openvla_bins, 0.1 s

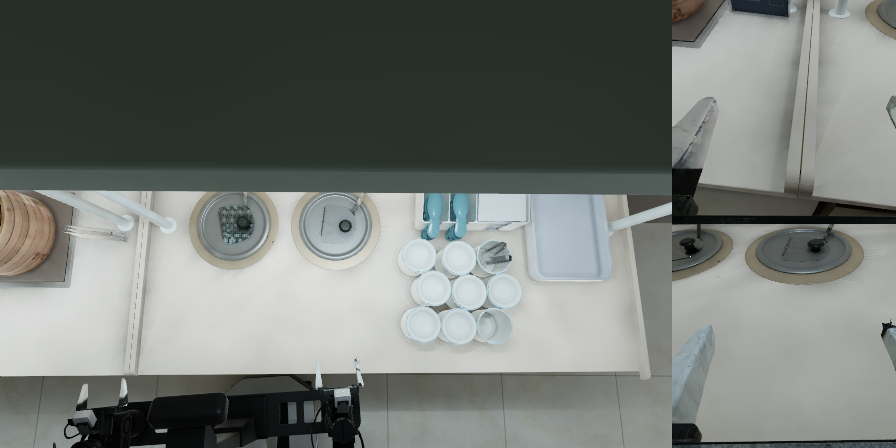R 6 402 1244, -8 -94 34, 100 -6 7, 101. L -659 455 1234, -10 -93 36, 99 -11 1, 101. Camera 1618, 0 -20 -98

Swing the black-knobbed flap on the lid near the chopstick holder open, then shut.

127 119 127 121 129 127 255 128 128 128 128 128 128 255
